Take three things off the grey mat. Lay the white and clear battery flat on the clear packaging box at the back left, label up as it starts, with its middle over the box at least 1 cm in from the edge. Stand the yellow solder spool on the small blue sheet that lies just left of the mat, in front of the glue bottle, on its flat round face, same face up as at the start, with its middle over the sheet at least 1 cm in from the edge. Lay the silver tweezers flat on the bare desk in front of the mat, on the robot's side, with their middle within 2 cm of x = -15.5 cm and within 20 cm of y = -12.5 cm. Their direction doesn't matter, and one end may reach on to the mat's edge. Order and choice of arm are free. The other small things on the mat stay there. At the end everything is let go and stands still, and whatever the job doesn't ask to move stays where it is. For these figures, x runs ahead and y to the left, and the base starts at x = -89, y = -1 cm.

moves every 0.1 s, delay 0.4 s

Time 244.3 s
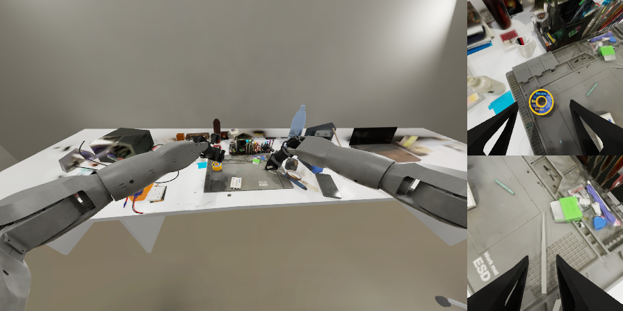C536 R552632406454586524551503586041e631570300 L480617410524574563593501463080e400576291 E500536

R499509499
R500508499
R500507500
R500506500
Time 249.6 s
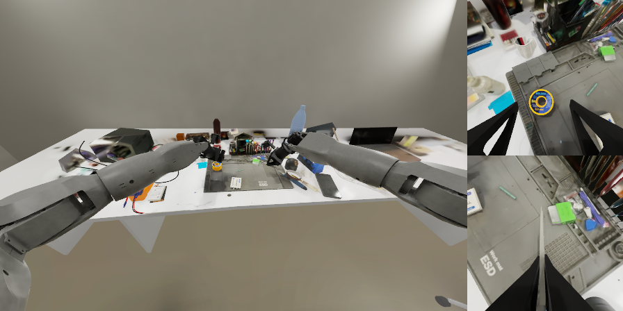C536 R552627406455586525550502586007e632569299 L480617410525574563593500463080e400577291 E500536

R503497468501494500500 L501517502e502496503
R502497466501493500500 L500509502
R503497466501493500500 L501501505
R504498465501493499500 L501503503501500499494
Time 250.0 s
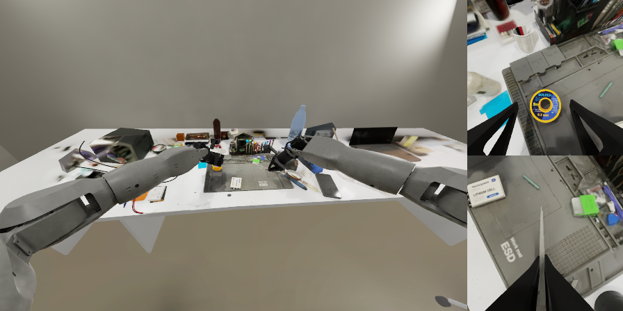C536 R553627393453586520543502590007e640568294 L479627412524574562593501463080e401579291 E500536

R504497465501493499500 L502504501501501500494
R502497466500494500500e517502481 L501505500
R502496466501494500500e516503481 L500503500500500500491
R503498465501493500500 L501500500500500500494e500492502
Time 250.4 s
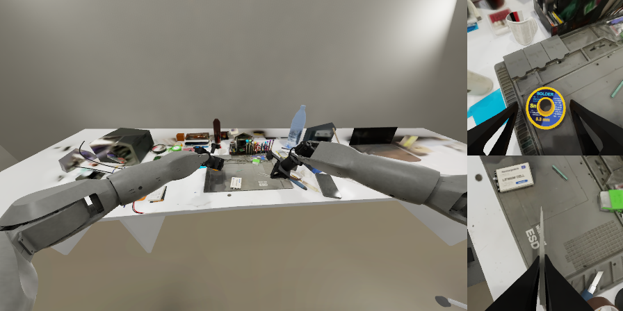C536 R553627379452586517535501594007e647567287 L479633412524574562593500464079e402579291 E500536

R503504463499493500500 Le500490503
R503512474500495500500 L501496501500500500488
R502519482501497500500 L500494502500500500494
R501522490 L500497501500500500488
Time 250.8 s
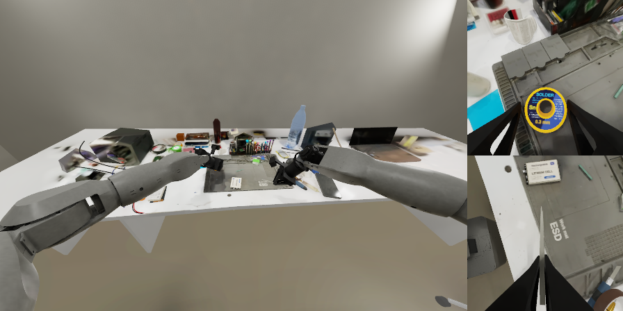C536 R553625366451586514526499597007e654567280 L479635412525574563593500463068e402580291 E500536

R500521495 L501497501500500500488
R500513500e497511499 L501497501500500500488
R499506501e497509500 L500497500500500500488
R498505500 L500497500500500500494
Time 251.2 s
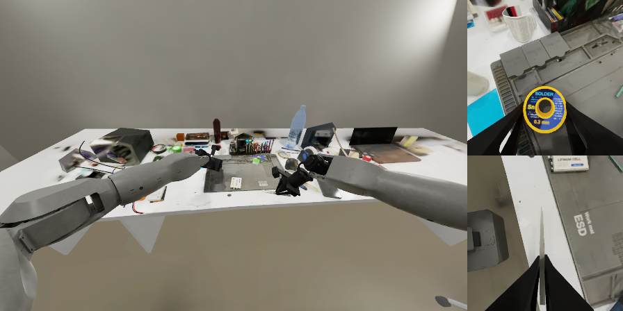C536 R554631356450586510520499598007e658568275 L479635412524574563593501463057e402578292 E500536

R498506498 L500498500500500500494
R498503500500499500527 L499488500500500500494
R499501501500499500527 L500479500500500500504
R499500502500500500518 L501473501
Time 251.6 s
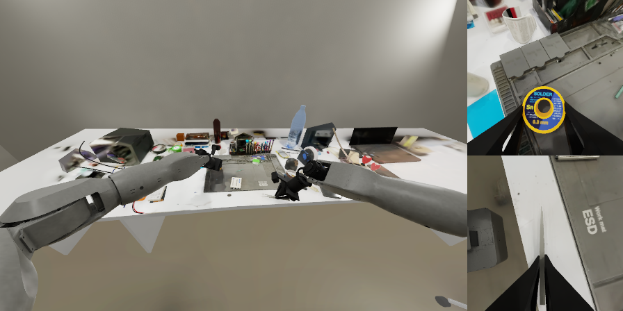C536 R554636355450586511519499598007e658572274 L479635413524574563593501463053e402578292 E500536

L499471502
L497482501e496487500
R498499500 L497493500e497491500
R499489500 L498497500
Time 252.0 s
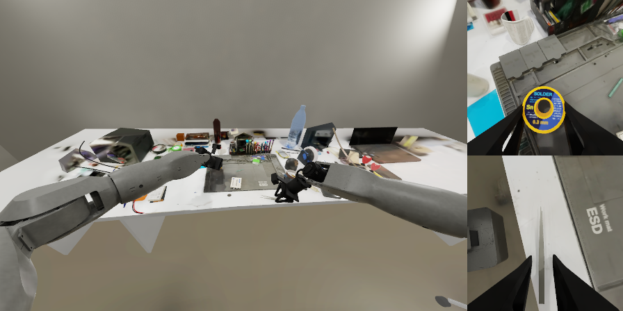C536 R554637355450586510519499598032e657572274 L480632412525575562593500462053e402577292 E500536

R500479500 L499497500
R507469501500502500500
R513461503501504500500 L499498500
R515467503501504500500 L499498501
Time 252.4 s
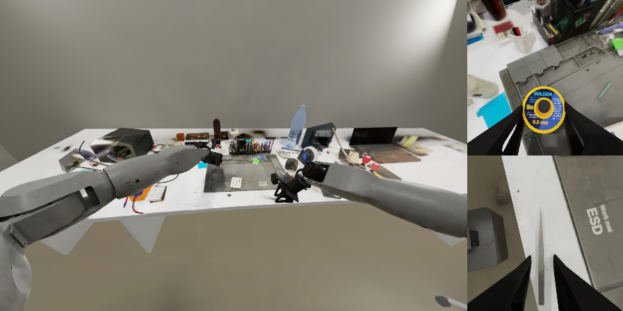C536 R554637355450586510519500598033e657572274 L480626412525574562593500462053e401573293 E500536

R519478502501506500500
R519485500500506500500
R519488499500506500500
R517490500500505500500 Le499493501
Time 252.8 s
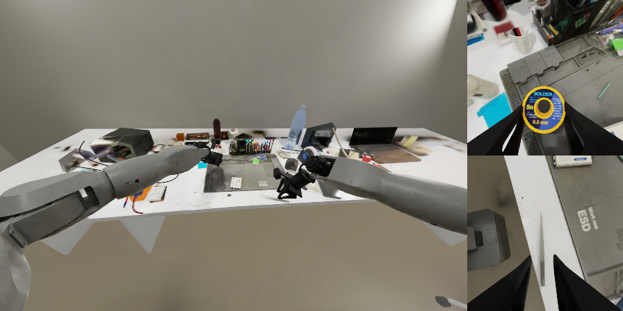C536 R557628355451586511522500598033e659569273 L480626412525574562593500462053e401573293 E500536

R512490500500504500500 Le499493501
R507493500 L500498500
R505494500500502500500 L500495501
R506493500 L500497500
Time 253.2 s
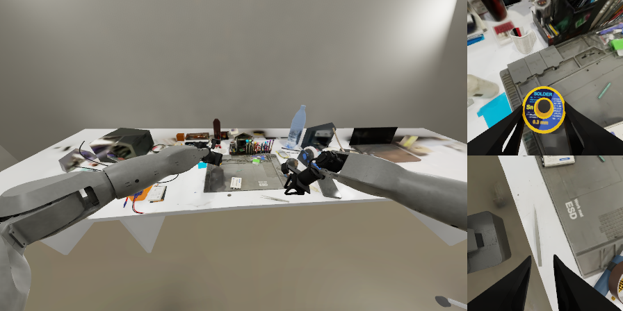C536 R563623356452586515529500596033e663567268 L480626412525574562593500463053e401573293 E500536

R508492500500503500500e505489495
R509492500501503500500e505489494
R508489502501503500500
R506490502
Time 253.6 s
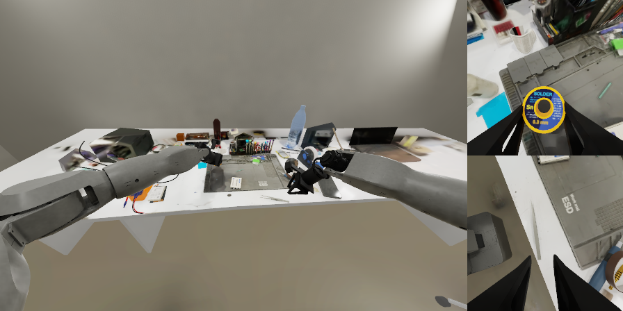C536 R566622355453587516532500595033e664566266 L480626412525574562593500463053e401572293 E500536

R503493501
R502495501
R501495500
R501495501
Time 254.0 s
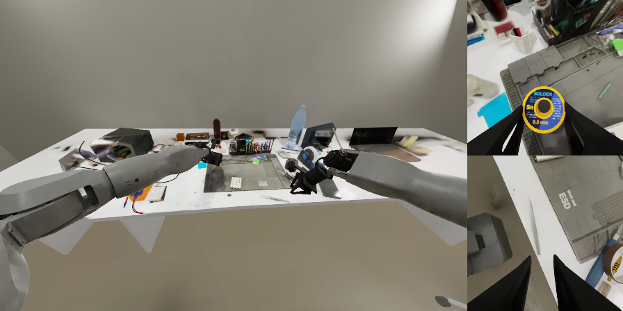C536 R569621355453587517535500594033e665564264 L480626412525574562593501463053e401572293 E500536

R501496501
R501496501
R501496500
R501497500
R500498500
hold
R499498500
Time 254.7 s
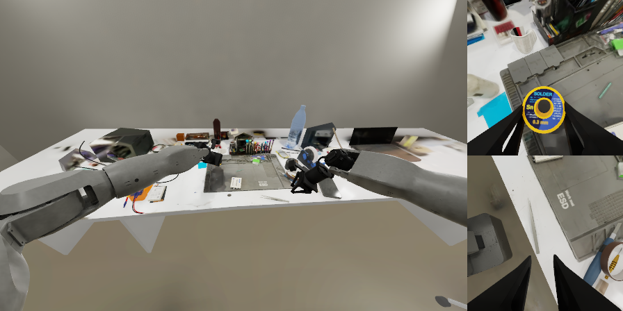C536 R569620355453587518535500594033e666564264 L480626412525574562593500463053e401572293 E500536

R499498500
R499498499
hold
hold
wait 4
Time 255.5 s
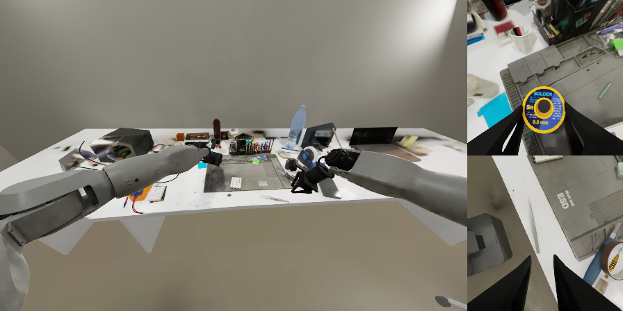C536 R569620355453587518535500594033e666564264 L480626412525574562593500463053e400572292 E500536

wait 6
L488499501
L475498502
L462498504
L455497507
L456498508
L461502511
L465506514
L474505512e500505498
